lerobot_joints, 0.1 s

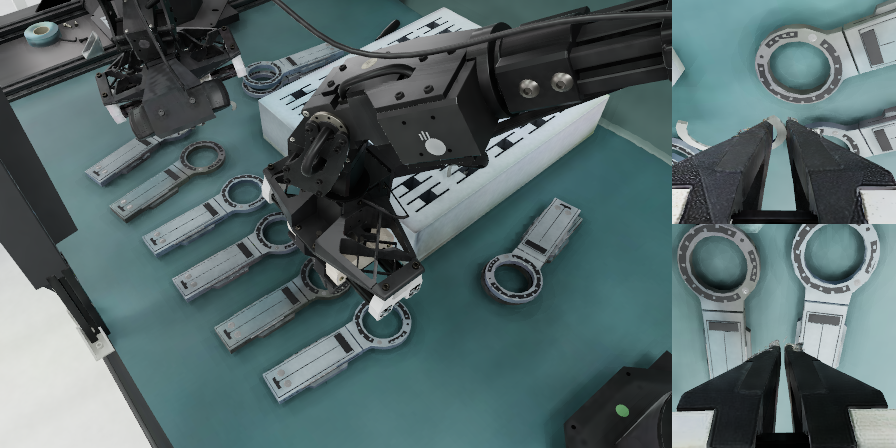R joints 25 1 31 -4 55 116, -128 -155 83, 0 8 -100, 1 -100 -8, 0. L joints -23 12 19 8 69 -11, -109 142 67, 20 13 -97, -95 29 -16, 6. Camera -301 -386 510, 39 51 -77, 79 -62 -1
{"right_j1.pos": 24.6, "right_j2.pos": 0.8, "right_j3.pos": 30.8, "right_j4.pos": -3.7, "right_j5.pos": 54.7, "right_j6.pos": 115.7, "right_grip.pos": 0, "left_j1.pos": -23.0, "left_j2.pos": 12.3, "left_j3.pos": 19.3, "left_j4.pos": 8.4, "left_j5.pos": 69.5, "left_j6.pos": -11.2, "left_grip.pos": 9}

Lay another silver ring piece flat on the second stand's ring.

{"right_j1.pos": 24.6, "right_j2.pos": 0.8, "right_j3.pos": 30.8, "right_j4.pos": -3.7, "right_j5.pos": 54.7, "right_j6.pos": 115.7, "right_grip.pos": 0, "left_j1.pos": -21.4, "left_j2.pos": 25.4, "left_j3.pos": 5.5, "left_j4.pos": -1.9, "left_j5.pos": 84.6, "left_j6.pos": -5.7, "left_grip.pos": 0}
